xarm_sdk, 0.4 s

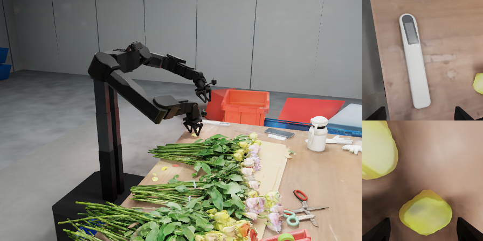R 410 80 18, 8 14 -99, 86 -51 0, 59. L 418 323 147, 46 -24 -85, -18 -97 17, 59. Camera 973 -1739 788, -31 89 -34, 94 33 0
right.set_servo_cartesian([410.3, 80.0, 18.3, -179.8, -8.9, 59.1])
right.set_gripper_position(503)
left.set_servo_cartesian([418.5, 323.0, 146.9, 168.6, -29.5, -4.8])
left.set_gripper_position(499)

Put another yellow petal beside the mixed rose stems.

right.set_servo_cartesian([412.9, 28.2, 87.5, -180.9, -8.6, 67.8])
right.set_gripper_position(514)
left.set_servo_cartesian([418.5, 322.9, 146.9, 168.6, -29.5, -4.8])
left.set_gripper_position(507)
